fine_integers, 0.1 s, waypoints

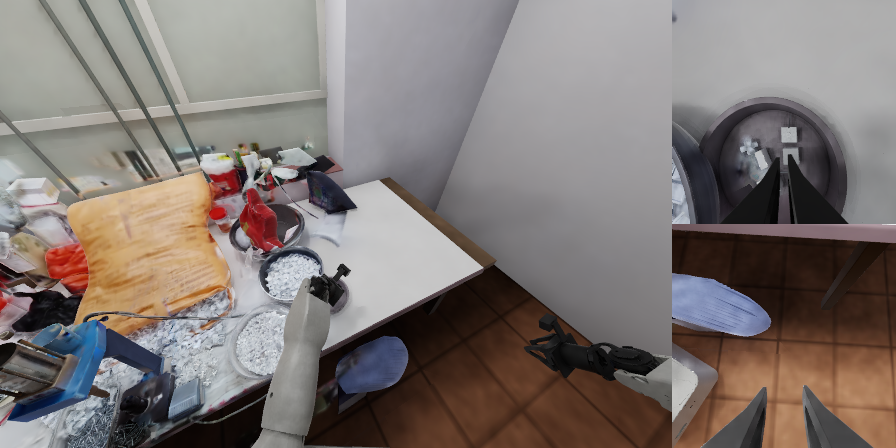R 400 -533 110, 47 27 -84, 50 -86 1, 30. L 602 75 72, 47 -29 -84, -67 -74 -12, 7. Base. Camera 159 58 833, 74 2 -67, 2 -100 -1
39974,-53265,11032,-27819,-7553,-8271,2970,60180,7508,7237,27098,-10986,8623,683,0,0,0

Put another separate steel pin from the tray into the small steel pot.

40080,-53317,11132,-27767,-7629,-8122,3007,60180,7508,7237,27142,-10962,8633,391,-1,1,12
